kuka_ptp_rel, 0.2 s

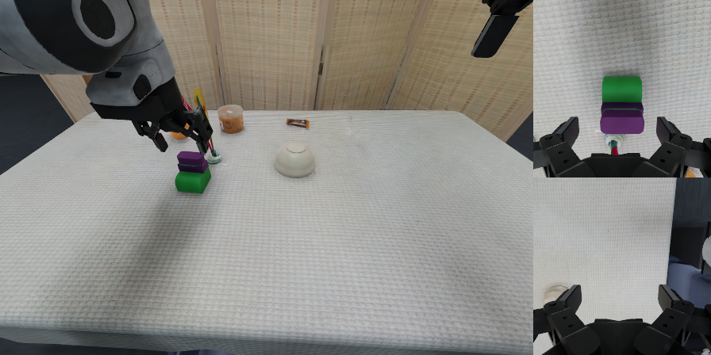R joints -1 -41 0 -153 1 113 45, 333 -251 305, 1 2 -100, -100 2 -1, 85. L joints -18 4 8 -149 -1 162 135, 478 173 110, 17 -3 -99, 15 99 0, 85. Camera 105 -17 362, 74 3 -67, 2 -100 -2

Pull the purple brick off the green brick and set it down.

L: PTP_REL {A1 -0.03, A2 0.13, A3 0.10, A4 0.06, A5 -0.11, A6 0.06, A7 0.15}
